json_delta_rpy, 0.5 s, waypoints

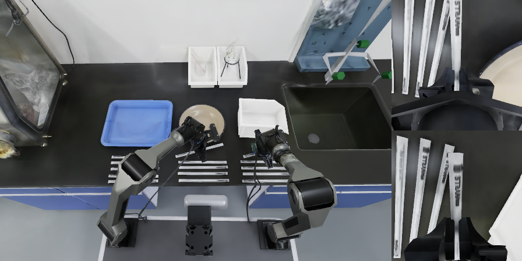R 319 -276 69, 21 -14 -97, 95 26 16, 4. L 333 -8 58, 5 -11 -99, 96 29 2, 6. Camera -82 -7 970, 49 2 -87, 1 -100 -1

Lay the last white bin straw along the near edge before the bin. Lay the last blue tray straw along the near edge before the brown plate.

{"right": {"position": {"x": 7.9, "y": -1.6, "z": -39.9}, "rotation": {"roll": 0.2, "pitch": 1.1, "yaw": -12.8}, "grip": 0.00}, "left": {"position": {"x": -6.4, "y": -11.4, "z": -29.9}, "rotation": {"roll": -0.5, "pitch": 0.7, "yaw": -14.1}, "grip": 0.00}}
